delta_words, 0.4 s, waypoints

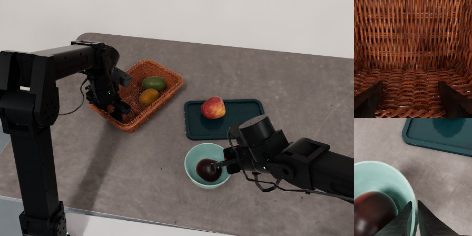R 131 615 366, -33 80 51, 92 17 34, 6. L -204 672 554, 4 100 3, 78 -1 -63, 61. Camera 722, 0 78 63, 100 0 0

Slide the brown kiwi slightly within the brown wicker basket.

R right 0 tipaway 0 close 6 L left 11 up 3 near 11 tipaway 0 open 1
